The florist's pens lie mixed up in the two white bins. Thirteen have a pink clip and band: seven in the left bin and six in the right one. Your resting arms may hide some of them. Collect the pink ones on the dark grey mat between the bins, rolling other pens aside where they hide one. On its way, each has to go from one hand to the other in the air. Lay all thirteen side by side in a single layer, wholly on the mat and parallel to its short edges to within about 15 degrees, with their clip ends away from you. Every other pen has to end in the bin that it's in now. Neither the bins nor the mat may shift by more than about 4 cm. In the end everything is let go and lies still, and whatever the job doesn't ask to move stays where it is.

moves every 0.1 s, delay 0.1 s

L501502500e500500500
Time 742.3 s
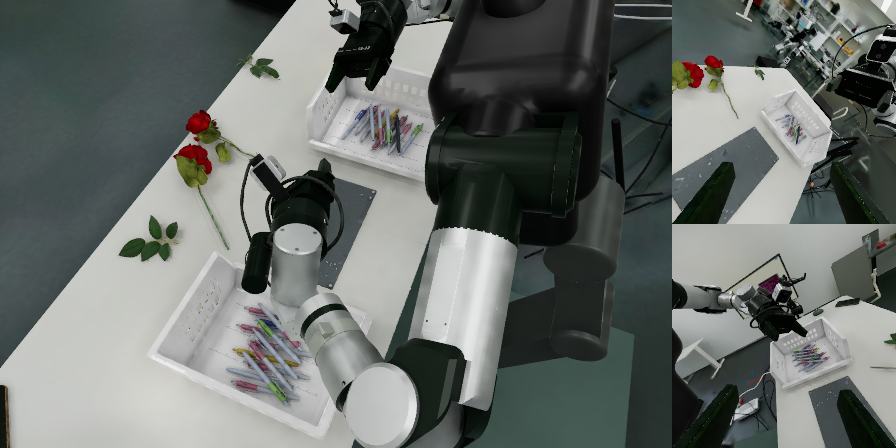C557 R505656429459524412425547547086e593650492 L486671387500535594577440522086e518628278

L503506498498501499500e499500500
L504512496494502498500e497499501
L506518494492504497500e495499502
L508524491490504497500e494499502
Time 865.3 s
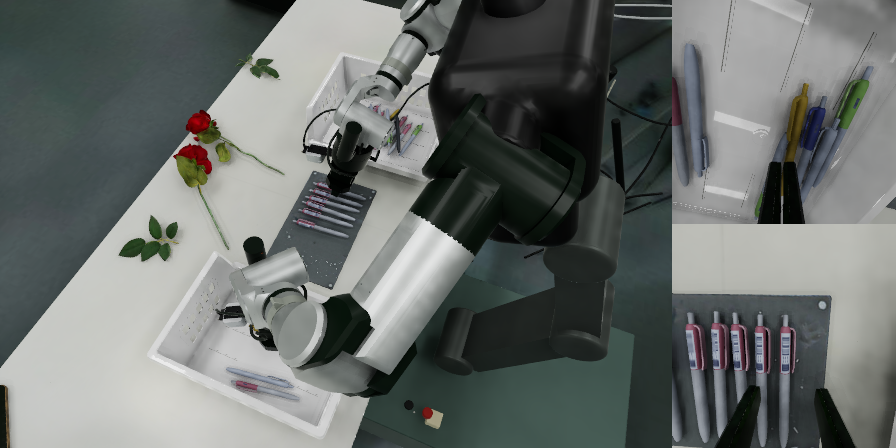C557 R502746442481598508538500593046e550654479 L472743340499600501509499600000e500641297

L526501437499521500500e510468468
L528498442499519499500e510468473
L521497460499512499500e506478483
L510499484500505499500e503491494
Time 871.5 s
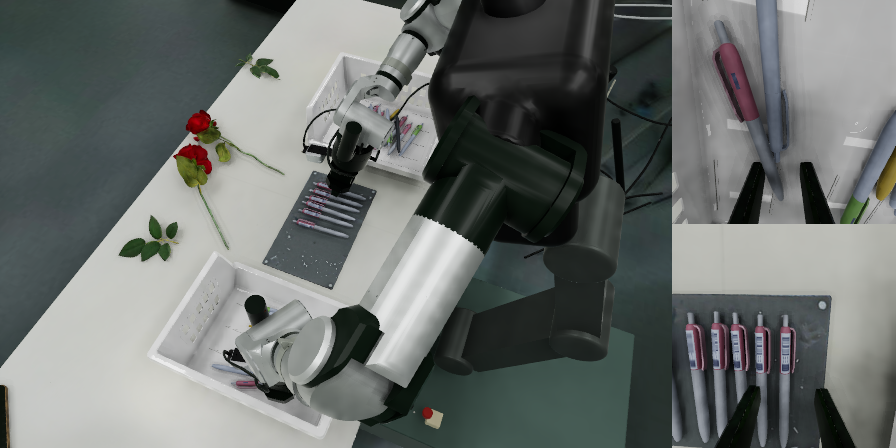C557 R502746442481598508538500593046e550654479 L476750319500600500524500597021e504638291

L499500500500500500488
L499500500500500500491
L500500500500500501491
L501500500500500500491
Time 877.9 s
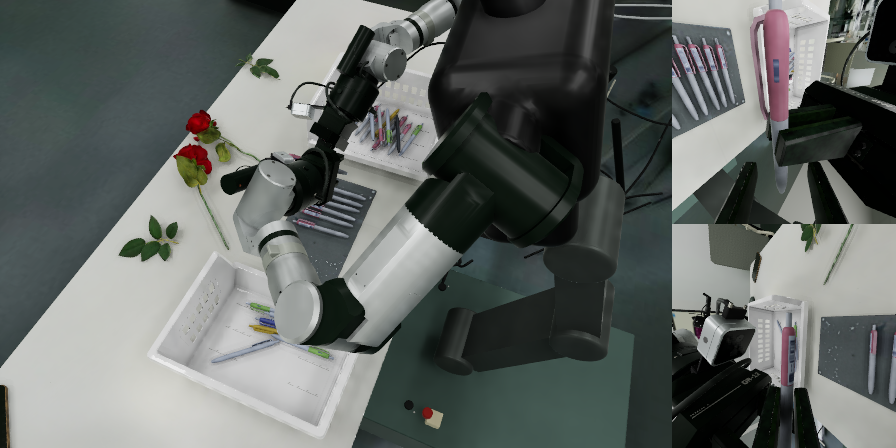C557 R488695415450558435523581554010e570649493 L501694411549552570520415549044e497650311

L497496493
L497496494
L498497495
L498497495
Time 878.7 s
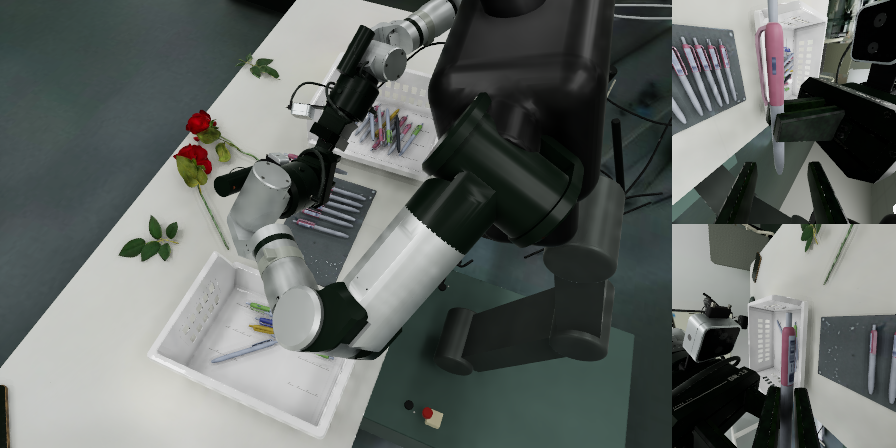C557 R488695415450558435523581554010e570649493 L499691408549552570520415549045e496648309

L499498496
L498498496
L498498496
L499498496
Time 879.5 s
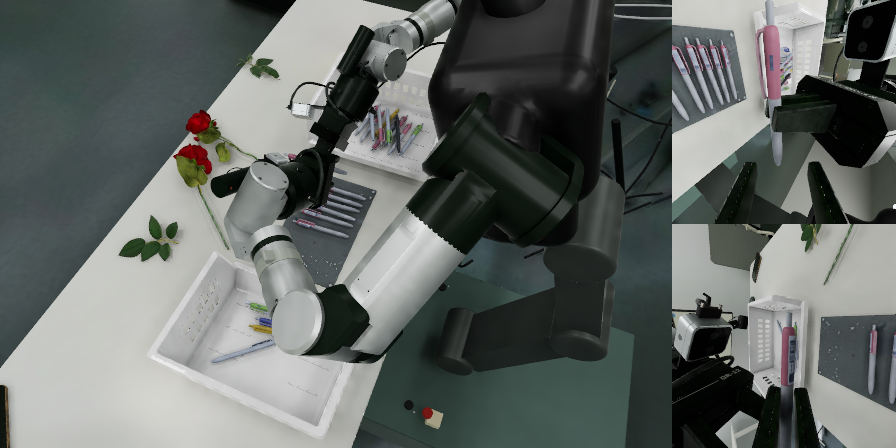C557 R488695415450558435523581554010e570649493 L498689406549552570520415549045e496646307

L498499496
L499499497
hold
hold
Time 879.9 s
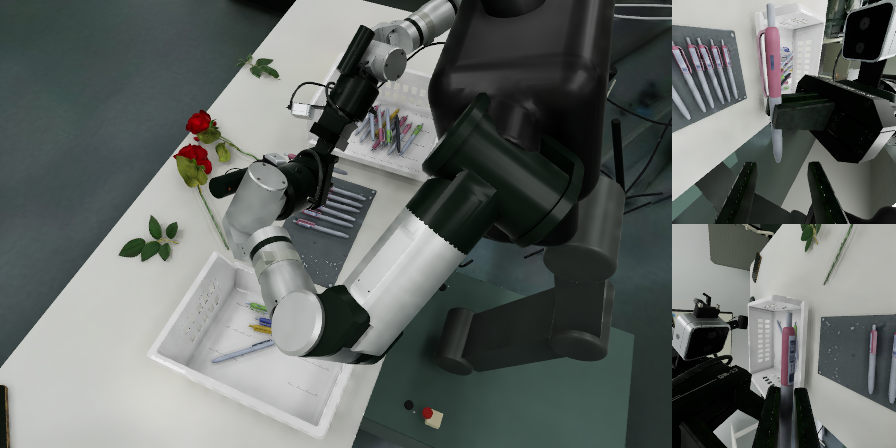C557 R488695415450558435523581554010e570649493 L498689406549552570520415549045e496646306

hold
hold
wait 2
R502510500503500498492e498502498
R510537503510499491492e491504495
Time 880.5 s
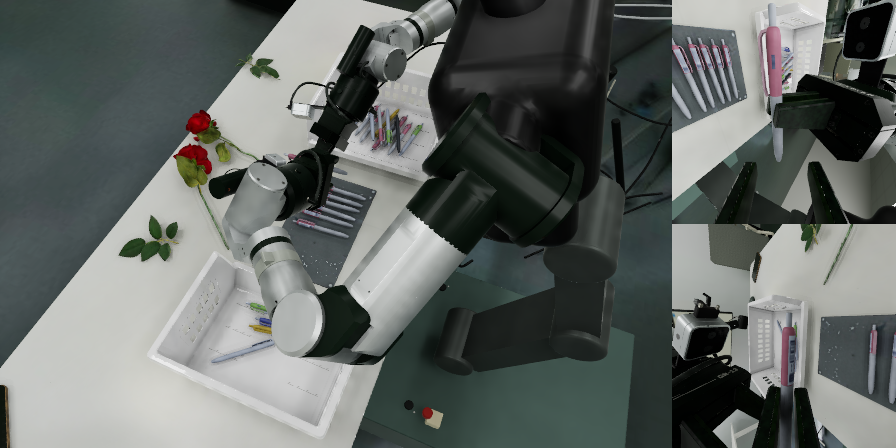C557 R488695415451558436523580555010e569649493 L498689405549552570520415549045e496646306

R519567508519497484492e481506490
R526586520528496481492e474506486
R529588535535496482492e470505484
R525577550538497486492e470504483
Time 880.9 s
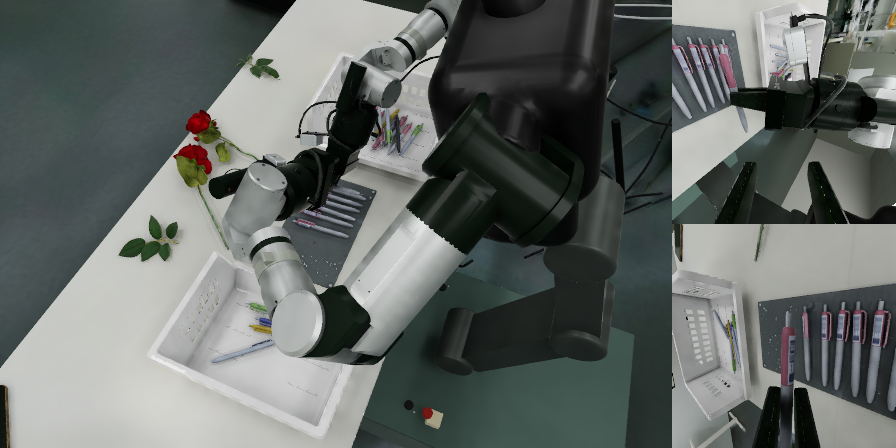C557 R498725422469586459537551578010e562651489 L498689405549552570520415549045e496646306

R516557557537497491492e472502484
R507535553532497496492e477500486
R499516534520498499492e485500491
R498505512508499500492e493500496
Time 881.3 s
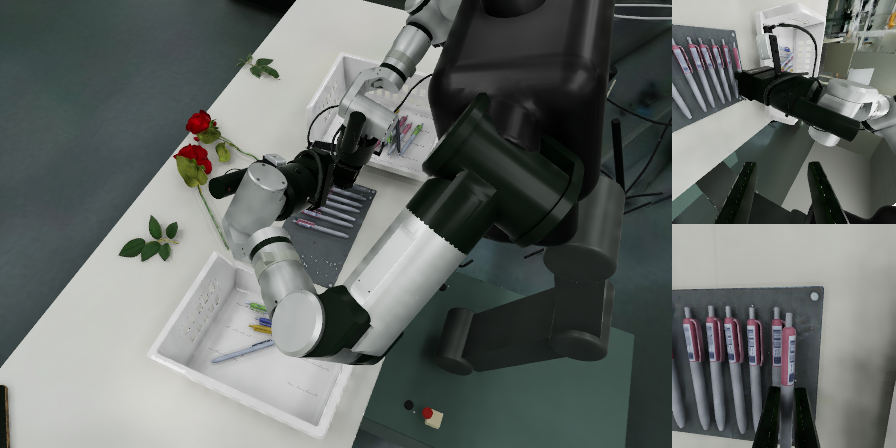C557 R504746444481598504539504592010e553652483 L498689405549552570520415549045e496646306

R498500502
hold
hold
hold
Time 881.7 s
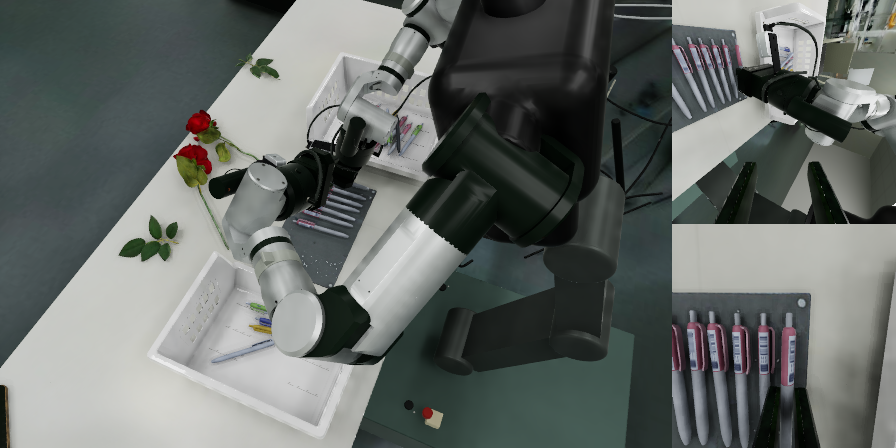C557 R504747446481598508538500592010e551652482 L498689405549552570520415549045e496646306

R500505501
R501511501
R502510501
R502504500500500500514
R500501499500500500506
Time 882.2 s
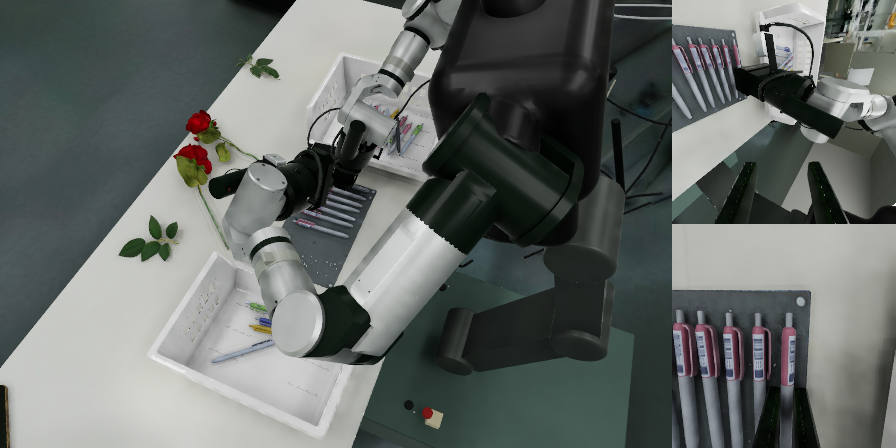C557 R504750447481598508538500592011e551653481 L498689405549552570520415549045e496646306

R501500499
hold
hold
hold
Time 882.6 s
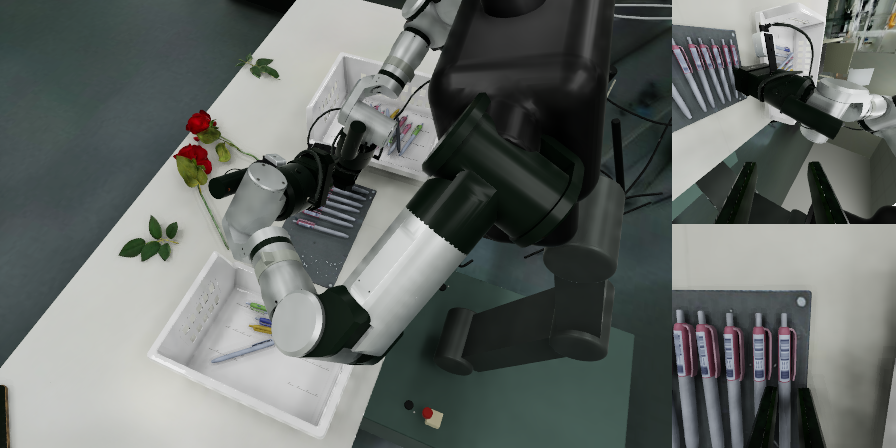C557 R504750446480598508538500592016e551653481 L498689405549552570520415549045e496646306

hold
R500494500
R500488500
R498485500
R497485500
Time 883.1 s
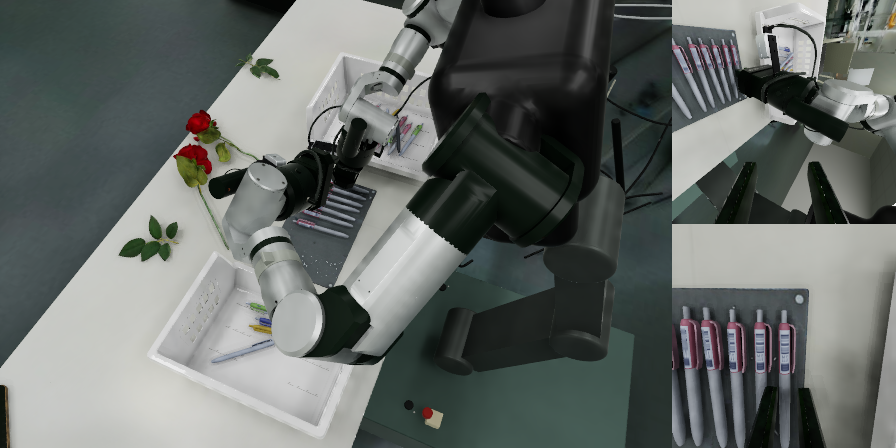C557 R505747446481598508538499592016e552652483 L498689405549552570520415549045e496646306

R497485500
R497484500
R498484500
R498484500
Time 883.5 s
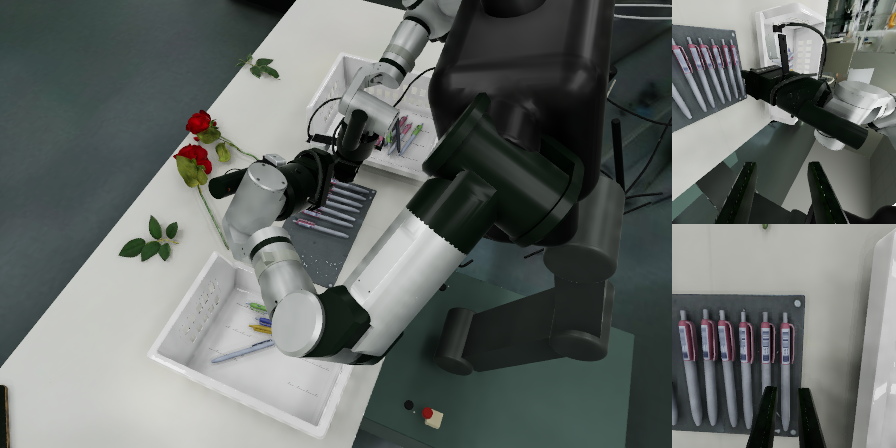C557 R505741446481598508538499592016e551650485 L498689405549552570520415549045e496646306

R497490500
R497496500
hold
hold
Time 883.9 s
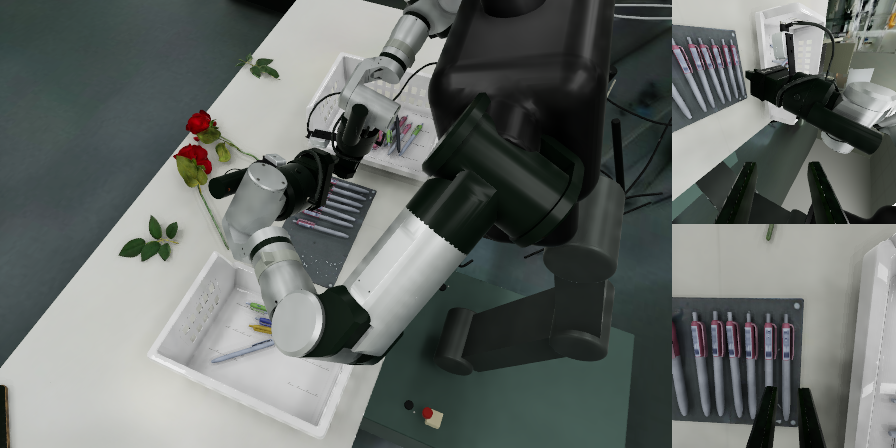C557 R504738446481598508538499592016e551648486 L498689405549552570520415549045e496646306

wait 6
R504500505499501499500e506499504
R515499518496503498500e521497514
R530497535494505496500e540492526
R543493551495506496500e555484532
R548485561497506497500e562473533
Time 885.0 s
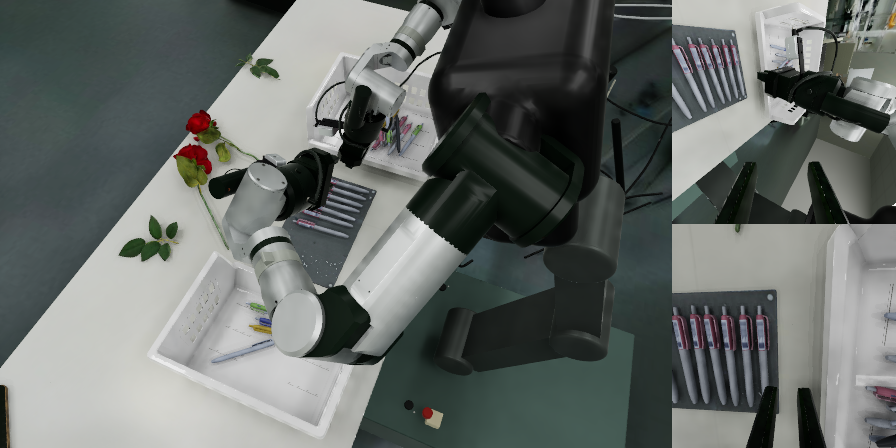C557 R512736456484599503542504591016e562645494 L498689405549552570520415549045e496646306

R551476564500503497500e562463530
R547470560502499499500e556455524
R541469549503497499500e544454517
R532473536504496498500e530460511
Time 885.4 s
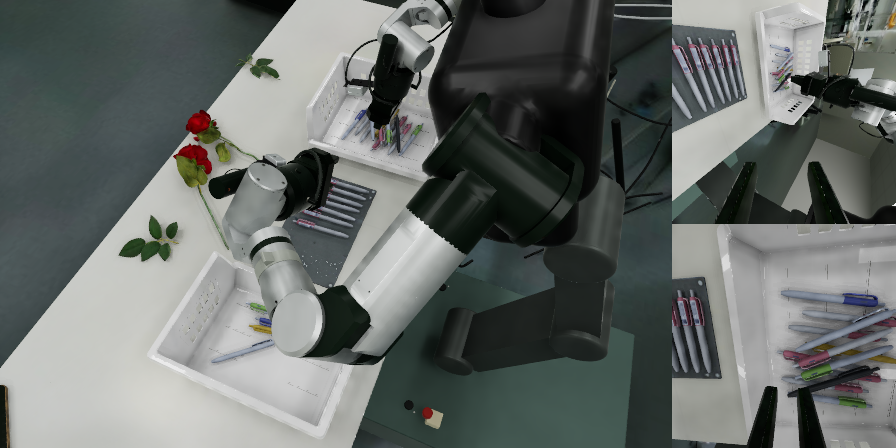C557 R530725480486599503543503590016e585631505 L498689405549552570520415549045e496646306

R519483520503496499500e516474505
R508494507e506489502
R503499501
hold
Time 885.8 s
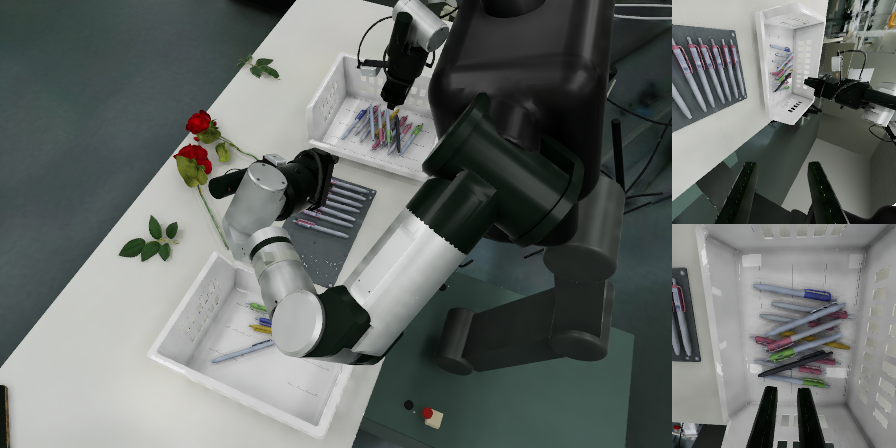C557 R537719488487599506539500592016e592621507 L498689405549552570520415549045e496646306

hold
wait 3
R501501499497519501500
R501500499495539502500
R500500500494543502500
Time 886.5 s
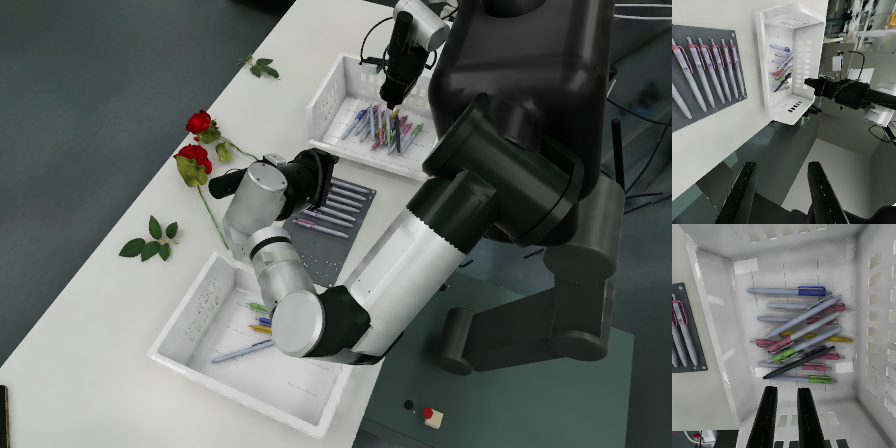C557 R537719487487599505558503582016e593622507 L498689405549552570520415549045e496646306

R500500500494543503500
R500501501495544502500
R500501501495543502500
R499500500497524502500
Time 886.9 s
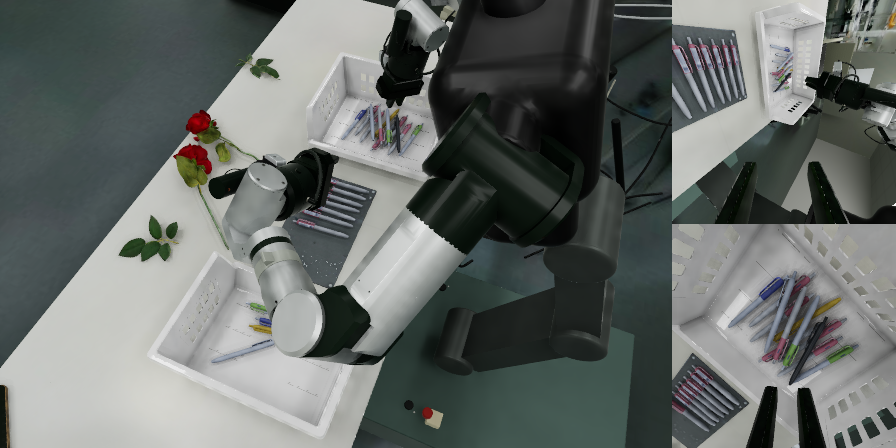C557 R537719487487599505596511527016e596625505 L498689405549552570520415549045e496646306

R501501501500505500500
hold
hold
hold
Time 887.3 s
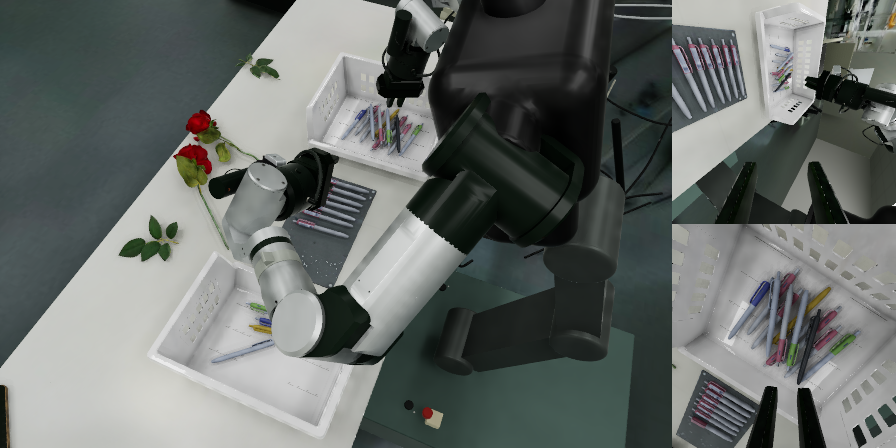C557 R537719487488599505598512515016e597628504 L498689405549552570520415549045e496646306

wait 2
R499506504501502499500e497504499
R498521511505507497500e490517496
R495537517509510495500e479530492
R491545516512510494500e468537488
R486542515515507494500e461535486
